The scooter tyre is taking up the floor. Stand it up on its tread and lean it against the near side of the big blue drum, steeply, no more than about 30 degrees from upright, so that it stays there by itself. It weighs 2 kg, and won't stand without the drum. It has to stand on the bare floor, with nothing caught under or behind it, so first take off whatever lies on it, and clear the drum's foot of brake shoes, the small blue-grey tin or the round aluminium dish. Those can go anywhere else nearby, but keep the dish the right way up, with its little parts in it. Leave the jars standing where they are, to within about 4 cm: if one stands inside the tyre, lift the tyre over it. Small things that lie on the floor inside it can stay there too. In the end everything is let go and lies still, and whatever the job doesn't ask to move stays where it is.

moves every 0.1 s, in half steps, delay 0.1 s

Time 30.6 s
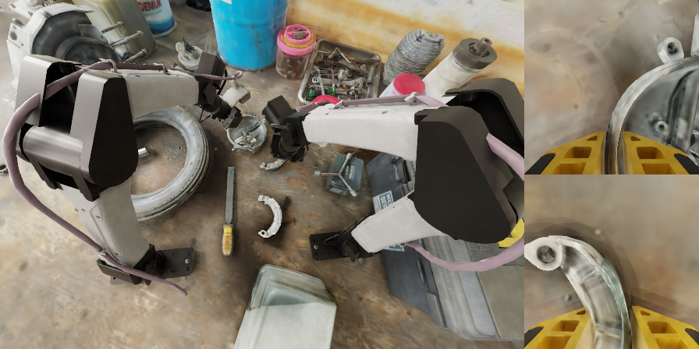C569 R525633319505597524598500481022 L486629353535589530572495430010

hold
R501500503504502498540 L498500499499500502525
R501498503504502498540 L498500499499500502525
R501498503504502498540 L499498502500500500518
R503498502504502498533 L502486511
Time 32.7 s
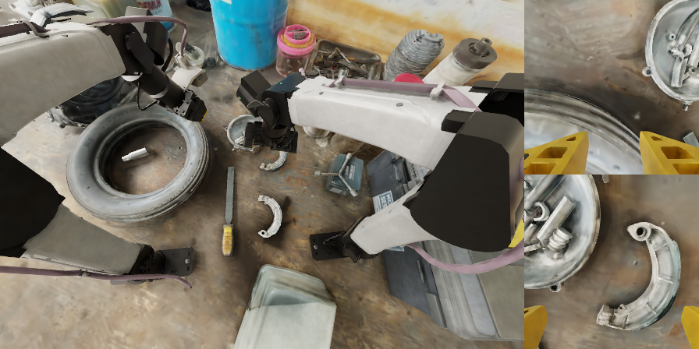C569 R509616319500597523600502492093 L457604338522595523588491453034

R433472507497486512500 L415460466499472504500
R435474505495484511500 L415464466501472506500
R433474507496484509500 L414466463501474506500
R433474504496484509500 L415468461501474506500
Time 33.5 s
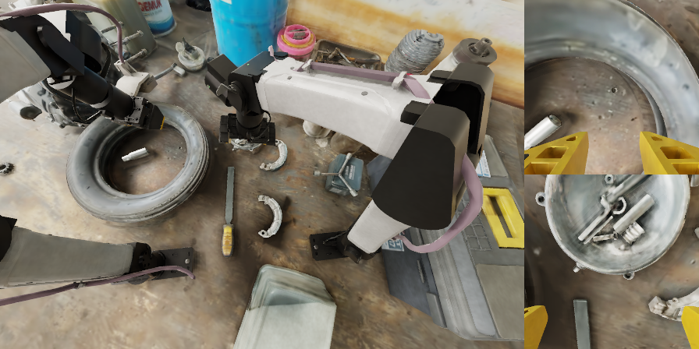C569 R492611320492598519600508503093 L430601325512597519597492479034

R435474500496480509500 L415476458502480508500
R434474502496480509500 L415476458501480510500
R434474502496480509500 L417476459501480510500
R434474502495480511500 L417478459501480510500
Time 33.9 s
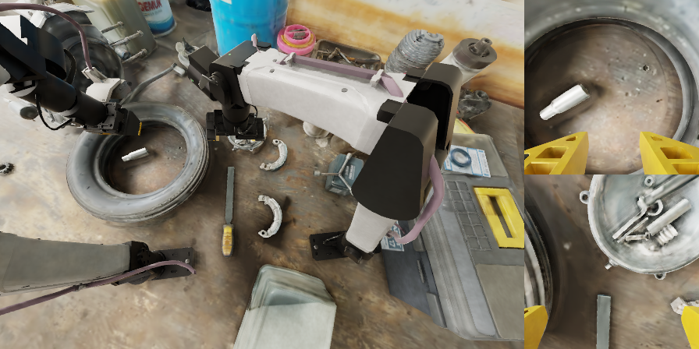C569 R484608320488598517599510510093 L416601319509598517599493492034

R435474500495480511500 L418478458500480512500
R435476500495480511500 L416478457500480512500
R433476499495480511500 L416476457498482511500
R433476499495480511500 L416476457500480512500
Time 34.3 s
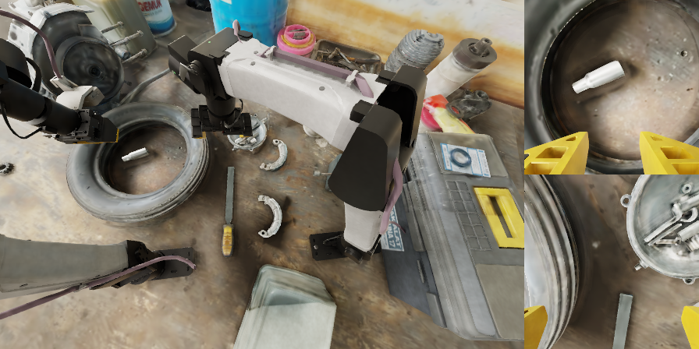C569 R475605320484598514598513516093 L403602312505599513600495504034

R436478499495480511500 L414474463500482512500
R436482499495482511500 L412474466500482512500
R436486499496482509500 L408474468498482513500
R452490497497484508500 L432476484501488513500
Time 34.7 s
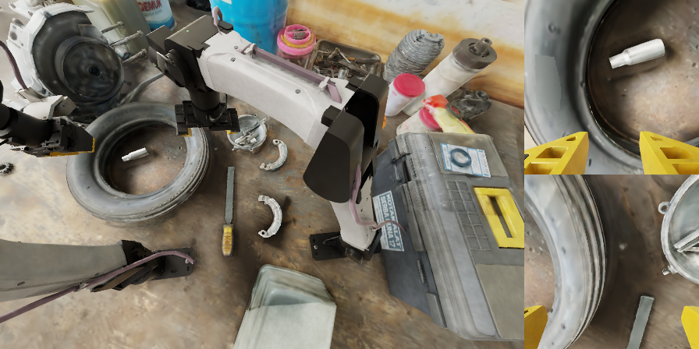C569 R466603320481598511596516522093 L391602304502599510599497515034

R461502498497486508500 L439484487500488512500
R469506499497488508500 L444486487501488510500
R471508500497490508500 L438490485501488510500
R474504500498490506500 L451486491501492510500
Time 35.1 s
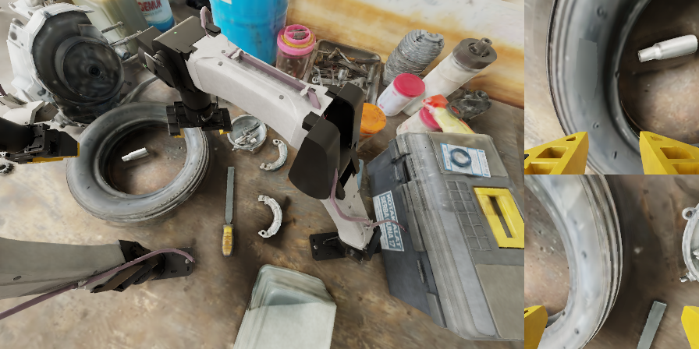C569 R462604320480597510595517525093 L383603300500600507598499522034

R474502500498490506500 L463492502503496509500
R476502501500492507500 L470496509505496511500
R479506498498492506500 L473502508505496511500
R481506500498492506500 L479506503503496507500
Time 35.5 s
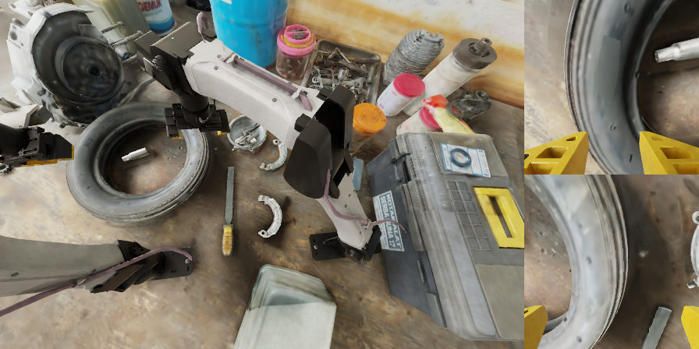C569 R460606321479597510595518527093 L379604300497600508597501523034

R483512496497492505500 L485512497
R483514496497492505500 L486514496
R486516496496492502500 L486514496
R490520493494492501500 L486514496
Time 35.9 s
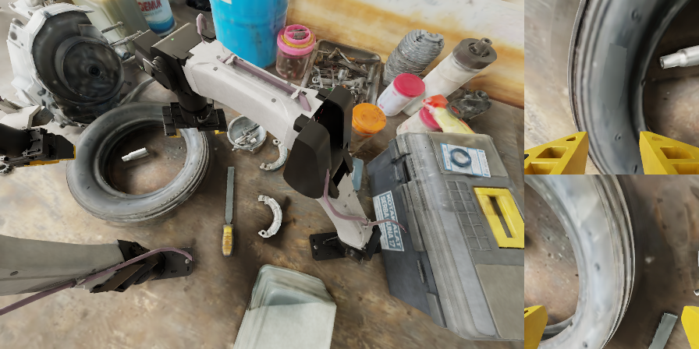C569 R458606321477597511594520527093 L378606301497600508597501524034

R491518492494492501500 L487508494
R491514492494492501500 L489502495
R494512491496492499500 L488498497
R493512493496492499500 L488498497
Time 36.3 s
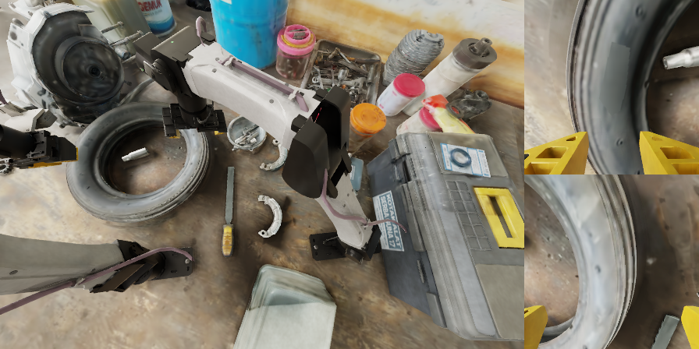C569 R458607322477597511594520527093 L377608301497600508597501524034

R493510493496492499500 L488496497499496504500
R493508493496494502500 L488496497499496504500
R493500496498494503500 L491496496
R494494498 L491496499
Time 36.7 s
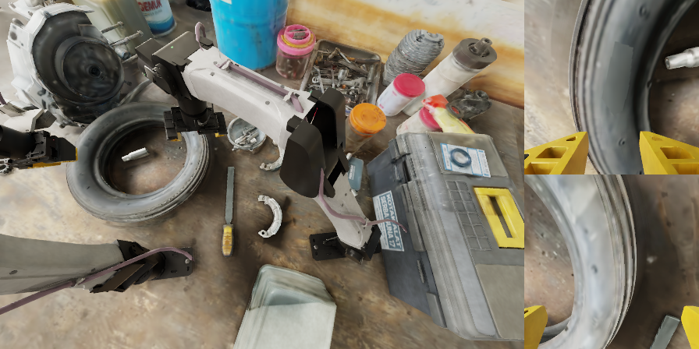C569 R458609321478597509594519528093 L377608300496600508597502524034

R496494499 L494496501
R497494501 L497496501
R499494502 L499496502
R499494502 L499496502
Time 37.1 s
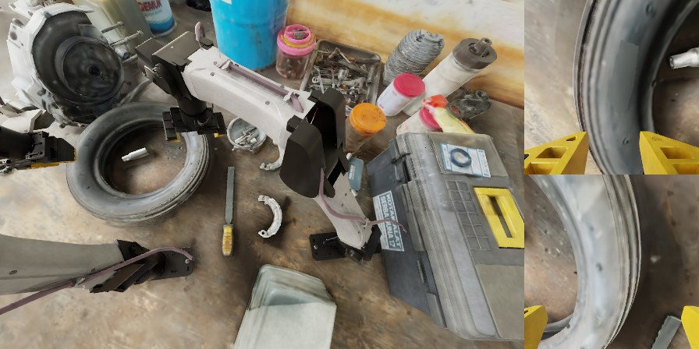C569 R457609320477597508593520530093 L376608300495600507597503525034

R499494502 L499496502
R499494502 L499496502
R499494502
R499494502
R499494502
R499494502
R499494502
R499494502 L499498502502500501540
R499494502 L499496502502500501540
R499496502 L499496502502500501540
L500496500500500500522
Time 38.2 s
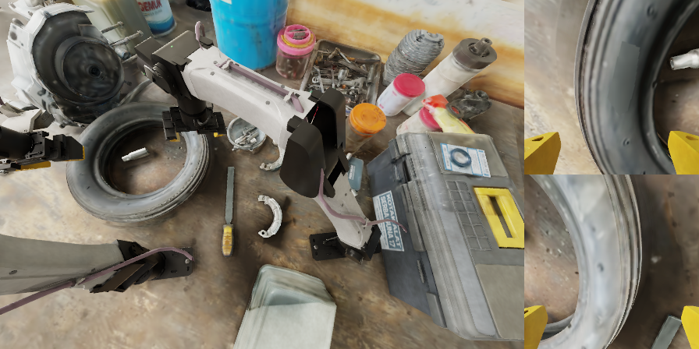C569 R457609320476597508593520530093 L376608300495600508597503525078

R491524503 L500526507502498501510
R482552505502502501500 L498554513
R490552501 L507554504
R504578491494502491500 L519570493493500493500
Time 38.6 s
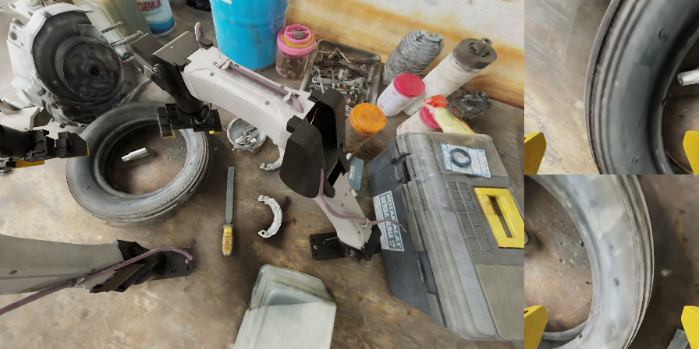C569 R454608323471595512592524531093 L373609303491599512596506526093

R505584492493502488500 L516572498494500494500
R508588491492502487500 L517576497493502493500
R511576490492502487500 L520560492489502491500
R512576489492502487500 L520552492491502492500
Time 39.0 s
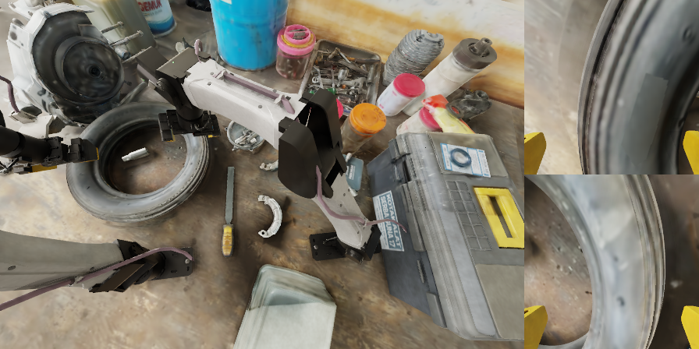C569 R451614323470595512591525532093 L373618303491599512596506528093

R511574490492502487500 L518546495494502494500
R512574489492502487500 L518550495494502494500
R514574490492502487500 L518554495493502493500
R515570488492502487500 L518558495493502493500
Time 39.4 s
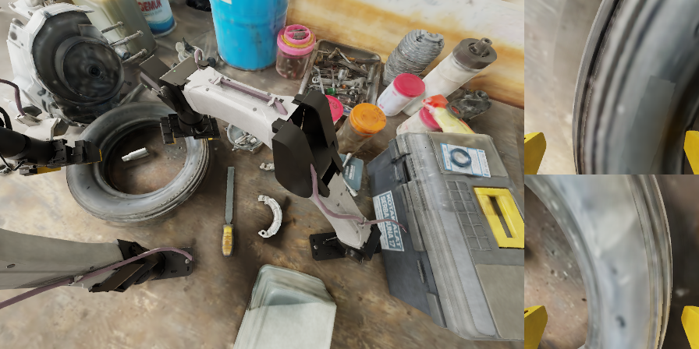C569 R450618323470595512591525532093 L373619303491599512596506528093

R515568488492504487500 L518564495491502492500
R515568488492504487500 L519568496491502492500
R515568488492502487500 L518574498491502492500
R518564488492502487500 L519572496491502492500
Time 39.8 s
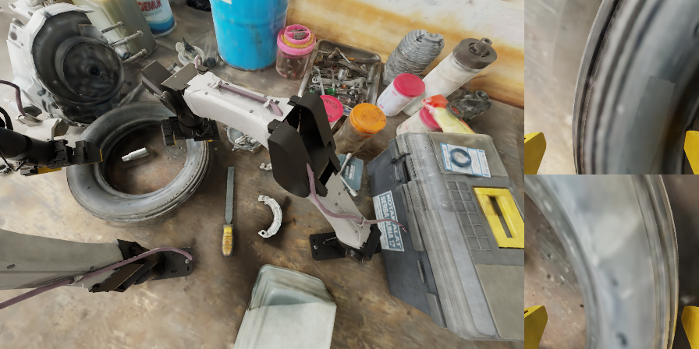C569 R449621323470595512591525532093 L373620303490599513596506528093

R518558488492502487500 L518572495489502491500
R519554489492502487500 L518572495489500491500
R518552488493502488500 L519572496489500491500
R518550488493502488500 L518572495489500491500
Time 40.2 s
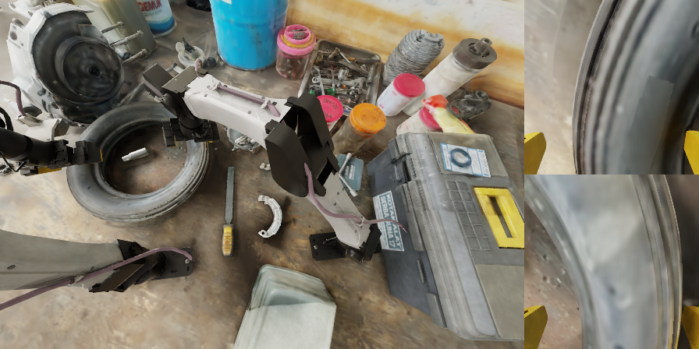C569 R449622323470595512591525532093 L373620303490599513596506527093

R518548488493502488500 L518572495489500491500
R517540489494502491500 L518572495489500491500
R513526494496502492500 L518572495489500491500
R506512499 L518572495489500491500
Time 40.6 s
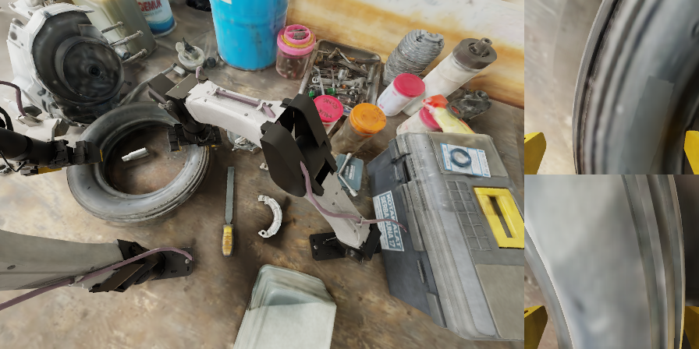C569 R451627322474596509592522531093 L373620303490599513596506527093

L518572495489500491500
R501494503 L518572495489500491500
R498490503 L518572495489500491500
R498492503 L518572495488500490500
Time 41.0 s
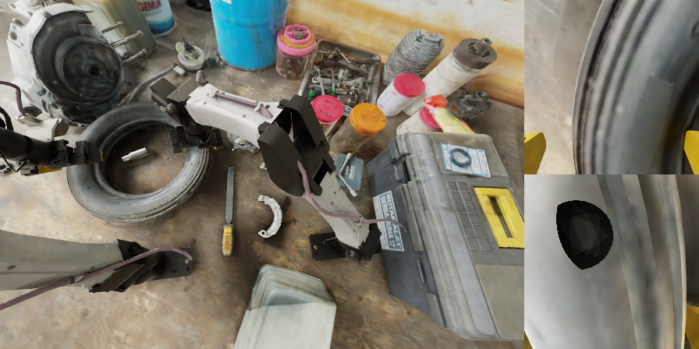C569 R452629322476597508593521530093 L373620303490599513596506527093

R498490503 L518572495488500490500
R495490504 L518572495489500491500
R495490504 L518572495489500491500
R495492504 L518572495489500491500
R496494502 L518572495488500490500
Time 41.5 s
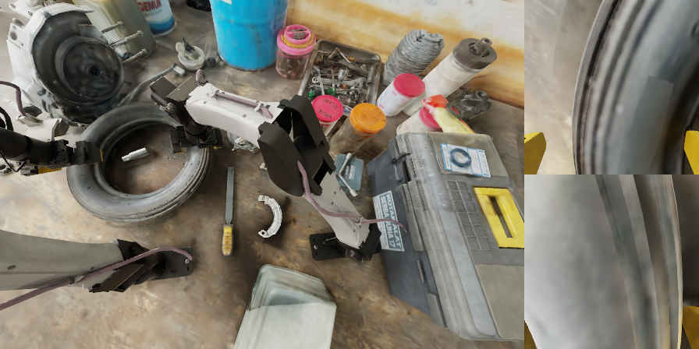C569 R452629322476597508593521530093 L373620303490599513596506527093

L518572495489500491500
R500500500 L500500500500500500500
hold
L500496500
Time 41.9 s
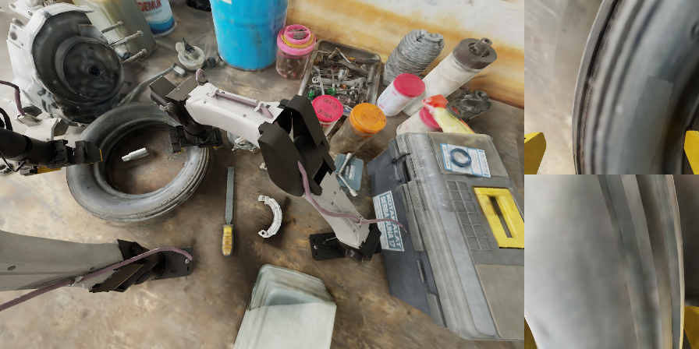C569 R452629322476597508593521530093 L373619304490599514596506527093

L502496504
L502498504
L502498504
L502498504
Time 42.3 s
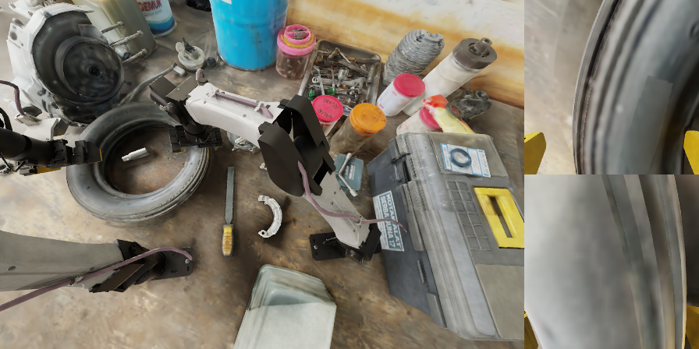C569 R451629322475596509593521530093 L373619304490598514596506527094

R504502498 L502498504
R504502498 L502498504
R504500498 L502498504
L502498504
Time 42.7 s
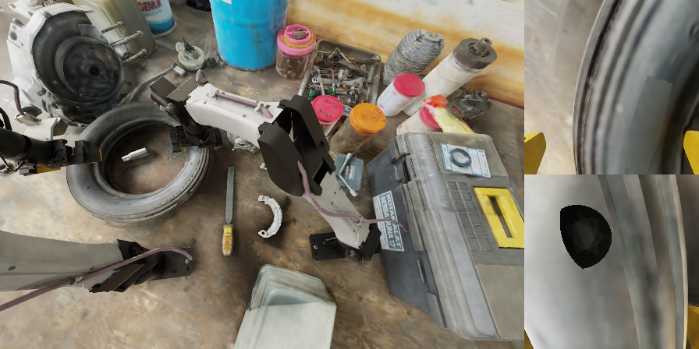C569 R452629322475597509593521530093 L373619304490599514596506527094

hold
R500496500
R500496500
R500494500
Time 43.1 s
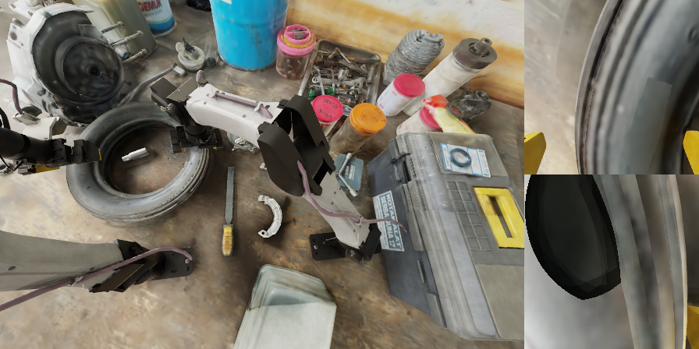C569 R452629322476597508593521530093 L372618304489598514596506527094

R500496500
R500494500
R500494500
R500494500 L508500496497500498500
R500494500 L514498493493502493500
R500494500 L518498490491502492500
R497494501 L518500495492502495500
R497494501 L512522500495502497500
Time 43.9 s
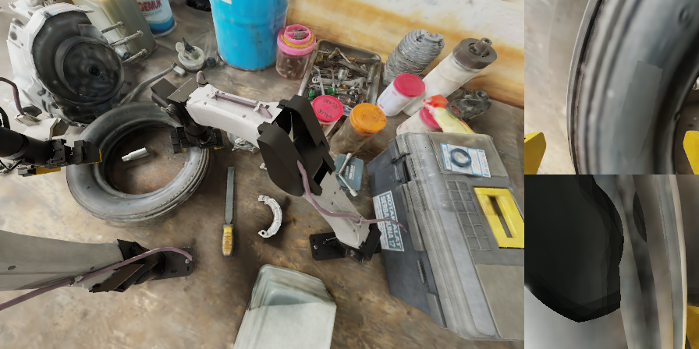C569 R452630322476597508593520530093 L375618302493599510596504527094

R497494501 L504536505
R499494502 L502538504
R499494502 L509540497
L512542493496502495500
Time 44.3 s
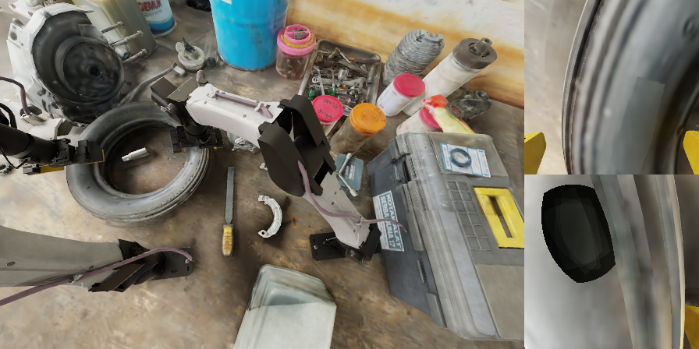C569 R452629322476597508593521530093 L374620304493599510596505526094

L513546492496500495500
L512546489494500494500
L512542489493500496500
L512540489495500497500
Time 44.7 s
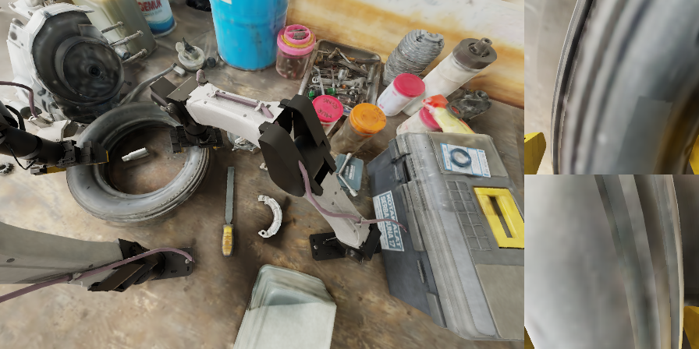C569 R452629322476597509593521530093 L374624305493599510596504526094

L510540488
L512538486495500497500
L513534484493500496500
L511528483493500496500
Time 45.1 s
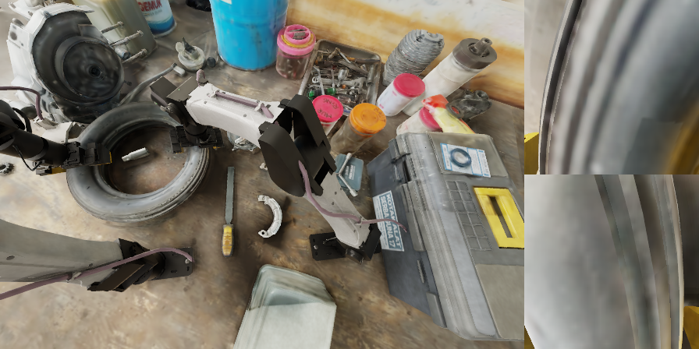C569 R452629322476597509593521530093 L374626305493599510597504526094

L511524483495500497500
L512522486
L513522484495500497500
L513522484495500497500
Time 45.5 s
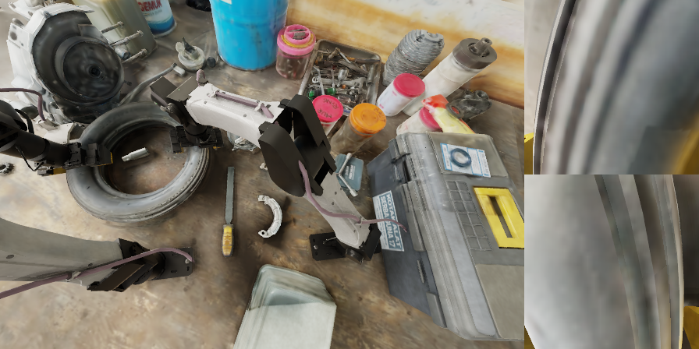C569 R452629322476597509593521530093 L374627305493599510597504526094

L510516488
L504510493
L501504498
hold
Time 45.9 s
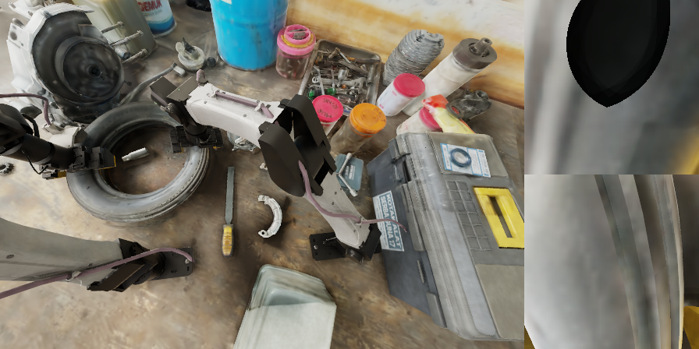C569 R452629322476597509593521530093 L376629303494600508597504526094

hold
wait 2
R497500501500500500460 L501500498501500498460
R499500502500500500460 L501500498500500500460
R499500502500500500460 L503500499500500500460
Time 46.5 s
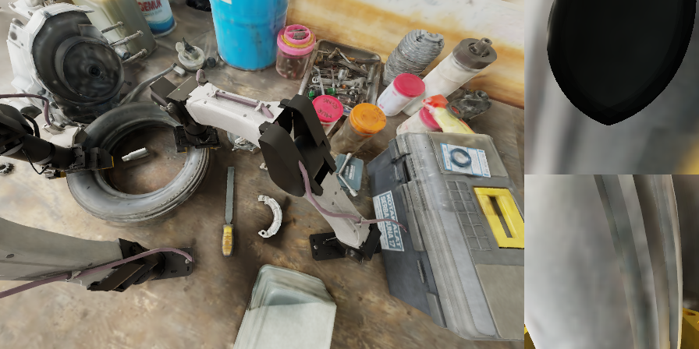C569 R452629321475597508593521530067 L375629303494600508597504526081

R501500503500500500460 L503500499500500500460
R499500502500500500460 L501500498500500500460
R499500502500500500460
hold
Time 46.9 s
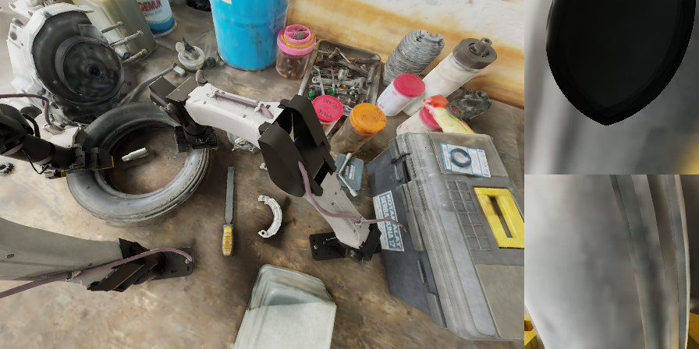C569 R452629321475597508593521530062 L375629303494600508597504526081

hold
R504468498504500501490 L508468496504500501490
R511436495511500502490 L514436493509500501490
R522392495518500505490 L523390494518500505490
R534346496526502508490 L533344498527502506490
R526356505528502509490 L519350515532502509490
R527342535541504515490 L519330555549506516490
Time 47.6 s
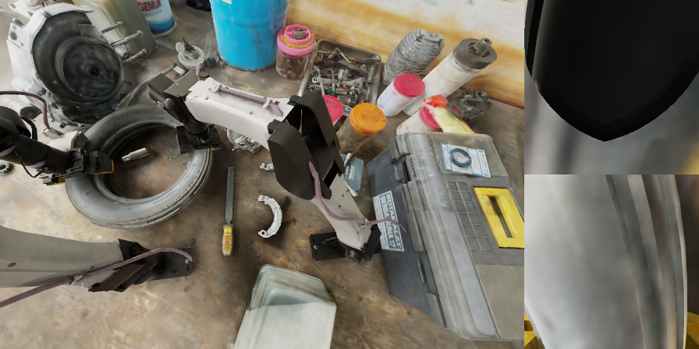C569 R456622318478597507593518531061 L381624297497600503596502528081

R519378536534506513490 L511364560545508515490
R534362539536506514490 L523346570548508517490
R525380531532506514490 L516362563542508516490
R539370550539506516490 L528352585548510517490
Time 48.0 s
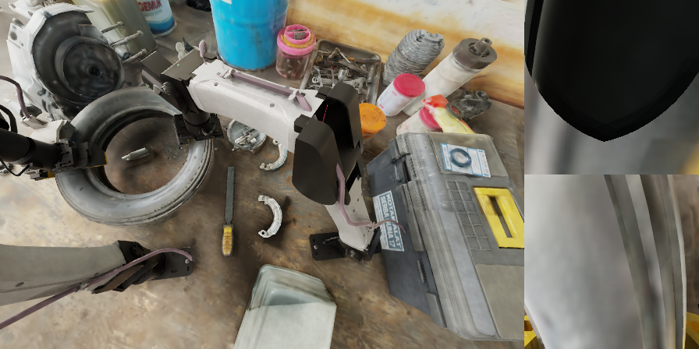C569 R459611321477596517593516533061 L384614300496599513596500529081

R528386545535506516490 L518366579546510518490
R539376554539506516490 L529358591551510517490
R528388545535506516490 L519368577547508516490
R532382550539506516490 L522360586550510519490
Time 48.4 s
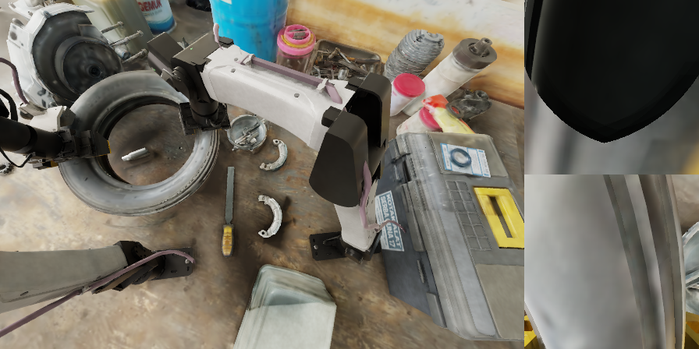C569 R465605326476594525593514533061 L389609306495598520596499528081

R521392540535504516490 L514368574546508518490
R529386548539504516490 L520360583550508519490
R524394537535504516490 L514368569546508518490
R517398528531504515490 L506372559541508517490
